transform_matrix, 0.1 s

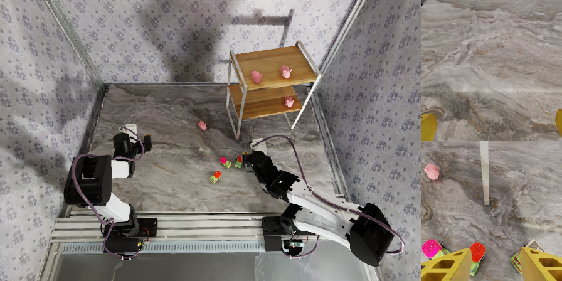R 256 -170 136, 84 12 -54, 16 -99 3, 39. L 378 329 70, 87 5 -48, 5 -100 -1, 93. Camera -167 0 959, 51 -1 -86, -1 -100 0
right matrix: 0.525 0.162 0.836 0.256 0.112 -0.986 0.121 -0.170 0.844 0.030 -0.536 0.136; gripper: 0.039
left matrix: 0.483 0.051 0.874 0.378 0.014 -0.999 0.050 0.329 0.875 -0.012 -0.483 0.070; gripper: 0.093

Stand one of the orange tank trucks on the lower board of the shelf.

right matrix: 0.408 0.025 0.912 0.238 -0.001 -1.000 0.028 -0.152 0.913 -0.012 -0.408 0.099
left matrix: 0.483 0.051 0.874 0.378 0.014 -0.999 0.050 0.329 0.876 -0.012 -0.483 0.070
